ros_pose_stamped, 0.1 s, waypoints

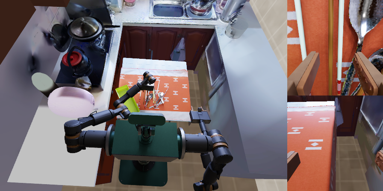R 358 -424 88, 94 1 -34, 1 -100 -2, 72. L 522 11 48, 4 0 -100, -5 -100 0, 31. Camera -177 9 1243, 48 1 -88, 4 -100 1
right_pose: {position: {x: 0.3578, y: -0.4240, z: 0.0877}, orientation: {x: -0.819, y: 0.003, z: -0.574, w: 0.010}}
right_gripper: {position: 0.0720}
left_pose: {position: {x: 0.5222, y: 0.0112, z: 0.0484}, orientation: {x: -0.999, y: 0.025, z: -0.021, w: 0.000}}
left_gripper: {position: 0.0311}

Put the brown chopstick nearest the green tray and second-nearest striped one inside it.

right_pose: {position: {x: 0.3569, y: -0.4250, z: 0.0855}, orientation: {x: -0.819, y: 0.003, z: -0.574, w: 0.010}}
left_pose: {position: {x: 0.5227, y: 0.0115, z: 0.0456}, orientation: {x: -0.999, y: 0.024, z: -0.022, w: 0.004}}
left_gripper: {position: 0.0297}
